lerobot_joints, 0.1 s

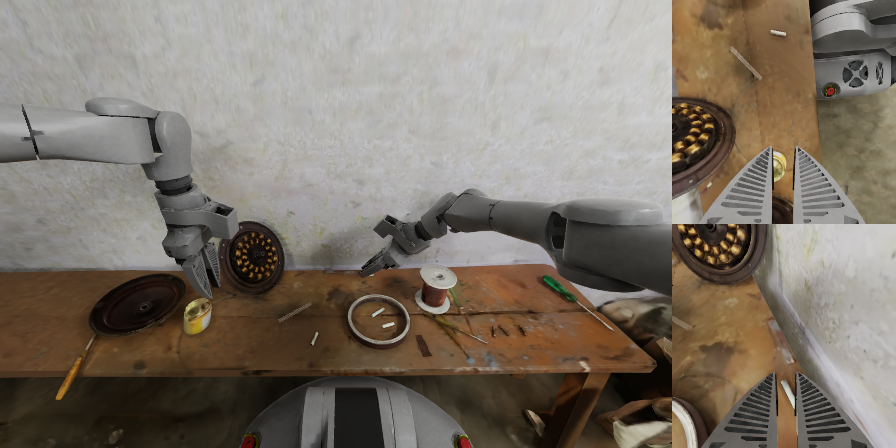R joints 2 -25 -93 -43 49 -16 47, 548 -44 24, 26 59 -77, 92 -39 1, 23. L joints -49 69 125 -113 -13 34 -78, 322 323 169, 0 0 -100, -99 10 0, 27. Base. Camera -126 27 595, 86 2 -51, 1 -100 -2
{"right_j1.pos": 2.3, "right_j2.pos": -25.0, "right_j3.pos": -92.7, "right_j4.pos": -42.6, "right_j5.pos": 49.5, "right_j6.pos": -15.9, "right_j7.pos": 47.3, "right_grip.pos": 19, "left_j1.pos": -49.2, "left_j2.pos": 69.0, "left_j3.pos": 124.7, "left_j4.pos": -112.8, "left_j5.pos": -13.3, "left_j6.pos": 33.5, "left_j7.pos": -77.6, "left_grip.pos": 23, "forward.pos": 0.0, "left.pos": 0.0, "turn_left.pos": 0.0}

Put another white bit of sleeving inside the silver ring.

{"right_j1.pos": 1.9, "right_j2.pos": -24.4, "right_j3.pos": -92.7, "right_j4.pos": -41.3, "right_j5.pos": 49.5, "right_j6.pos": -15.2, "right_j7.pos": 47.4, "right_grip.pos": 21, "left_j1.pos": -49.2, "left_j2.pos": 69.0, "left_j3.pos": 124.7, "left_j4.pos": -112.8, "left_j5.pos": -13.3, "left_j6.pos": 33.5, "left_j7.pos": -77.6, "left_grip.pos": 24, "forward.pos": 0.0, "left.pos": 0.0, "turn_left.pos": 0.0}
